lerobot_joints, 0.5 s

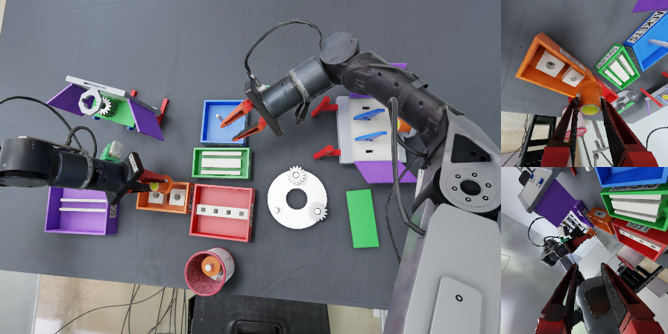R joints 20 155 -119 68 -76 32, 438 -76 168, -44 87 -21, -59 -46 -66, 30. L joints -26 138 -55 11 66 -119, 337 112 121, -5 -38 -92, 61 -75 27, 29. Camera 297 -210 676, 13 19 -97, 1 -98 -19
{"right_j1.pos": 20.2, "right_j2.pos": 154.9, "right_j3.pos": -119.0, "right_j4.pos": 68.0, "right_j5.pos": -76.0, "right_j6.pos": 32.1, "right_grip.pos": 36, "left_j1.pos": -25.5, "left_j2.pos": 137.9, "left_j3.pos": -55.3, "left_j4.pos": 11.4, "left_j5.pos": 66.2, "left_j6.pos": -119.3, "left_grip.pos": 35}

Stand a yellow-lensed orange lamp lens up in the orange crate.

{"right_j1.pos": 20.2, "right_j2.pos": 154.9, "right_j3.pos": -119.0, "right_j4.pos": 68.0, "right_j5.pos": -76.0, "right_j6.pos": 32.1, "right_grip.pos": 36, "left_j1.pos": -25.1, "left_j2.pos": 141.7, "left_j3.pos": -64.5, "left_j4.pos": -1.7, "left_j5.pos": 69.3, "left_j6.pos": -117.6, "left_grip.pos": 0}
